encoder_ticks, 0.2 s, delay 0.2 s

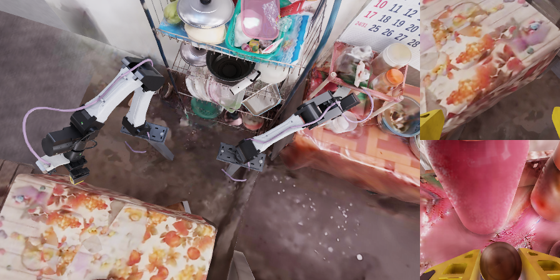R joints -48 149 92 14 -30 -26, 456 -612 -253, 80 -13 -58, -15 -99 1, 29. L joints 150 54 45 -31 0 0, -259 381 12, -67 39 -64, 51 86 0, 93. Camera -212 -145 868, 23 7 -97, 27 -96 0
1499,3742,3093,2209,1702,1752,29,3753,2662,2560,1700,2051,2050,93

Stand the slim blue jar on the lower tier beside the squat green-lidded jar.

1499,3742,3094,2201,1705,1749,0,3753,2662,2560,1700,2051,2050,94
